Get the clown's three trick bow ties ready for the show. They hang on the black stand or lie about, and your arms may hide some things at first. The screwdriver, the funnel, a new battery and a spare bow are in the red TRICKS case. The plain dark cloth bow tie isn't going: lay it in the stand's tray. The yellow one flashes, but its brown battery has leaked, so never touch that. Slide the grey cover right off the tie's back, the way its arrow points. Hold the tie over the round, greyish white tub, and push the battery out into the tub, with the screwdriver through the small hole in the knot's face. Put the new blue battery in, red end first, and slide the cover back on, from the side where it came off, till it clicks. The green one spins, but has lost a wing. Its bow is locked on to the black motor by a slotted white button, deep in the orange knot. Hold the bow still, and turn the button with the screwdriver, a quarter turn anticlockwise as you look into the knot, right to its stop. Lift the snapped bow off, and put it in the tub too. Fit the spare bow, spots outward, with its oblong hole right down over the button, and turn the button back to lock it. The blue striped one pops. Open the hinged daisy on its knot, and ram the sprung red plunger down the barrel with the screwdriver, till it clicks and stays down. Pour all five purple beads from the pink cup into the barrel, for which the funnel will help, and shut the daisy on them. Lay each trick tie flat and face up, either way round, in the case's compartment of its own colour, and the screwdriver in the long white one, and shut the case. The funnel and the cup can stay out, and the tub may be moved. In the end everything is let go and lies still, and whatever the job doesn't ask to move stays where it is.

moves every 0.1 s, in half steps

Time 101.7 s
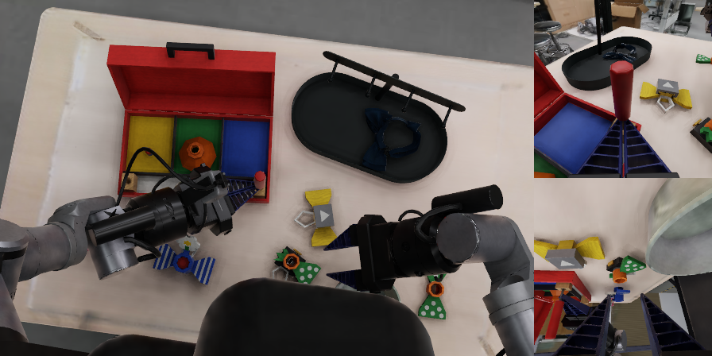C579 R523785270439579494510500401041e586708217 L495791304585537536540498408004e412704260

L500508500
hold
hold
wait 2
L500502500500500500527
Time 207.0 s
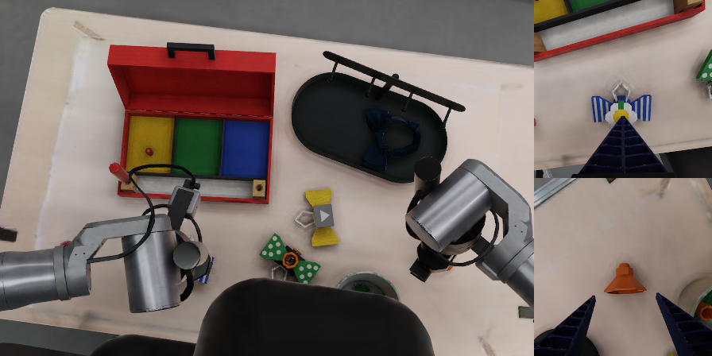C579 R573789274524595482440500420081e595695237 L461788273504599514596500473000e398699252

L495512491
L495512491
L496510490
L498506492
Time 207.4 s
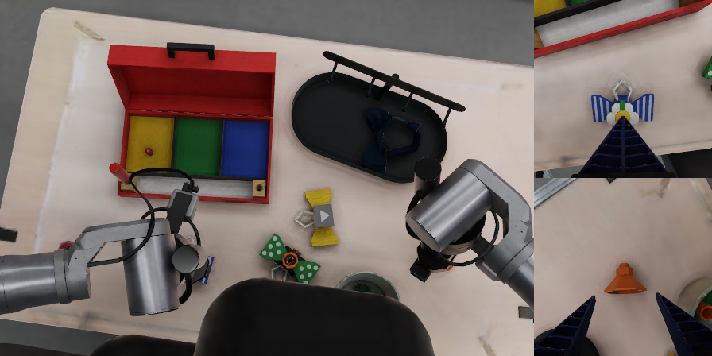C579 R573789274524595482440500420081e595695237 L460790272504599514596500473000e398700251

L497504495
L498502497
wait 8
L500502500
hold
L500504500
L500504500
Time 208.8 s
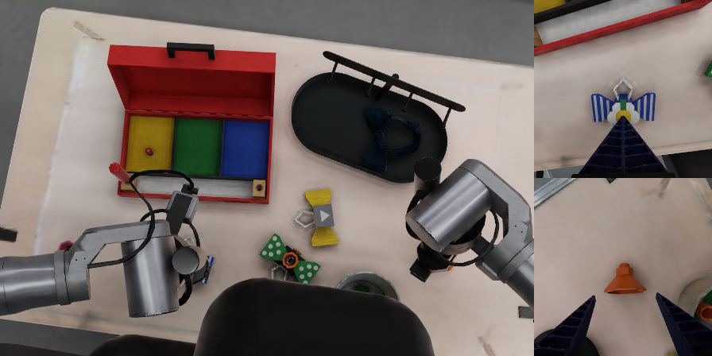C579 R573789274524595482440500420081e595695237 L460791271503599514596501473000e398700251

L502504499
L502504499
L502504499
L501504502
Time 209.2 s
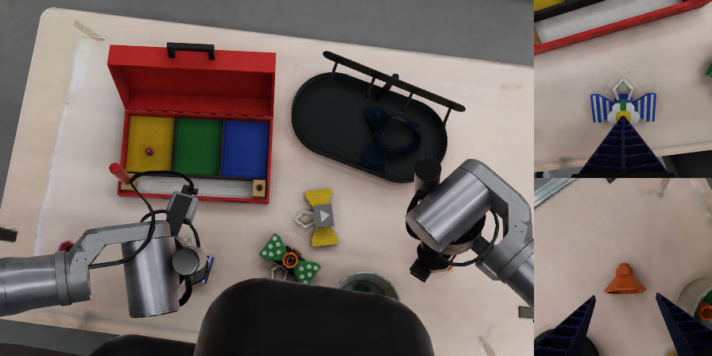C579 R573789274524595482440500420081e595695237 L460791271503599514596501473000e398700250

L501506502
L503504501
L500500500
hold
L500498500
L500496500
